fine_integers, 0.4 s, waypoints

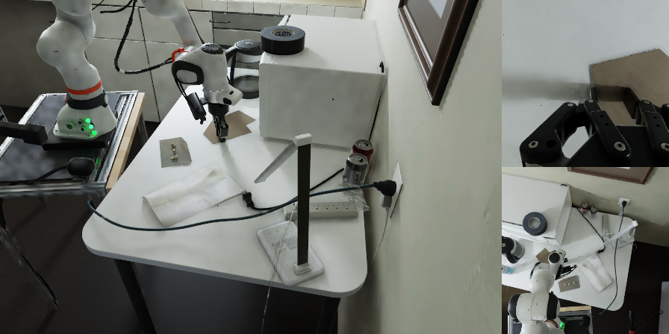R 463 -65 13, 1 4 -100, -26 96 4, 40. Camera 497 -1176 795, 5 76 -64, 100 -7 0
46275,-6465,1304,-4129,30999,619,3976

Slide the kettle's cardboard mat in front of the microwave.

42246,-3087,694,-2458,31361,665,3960
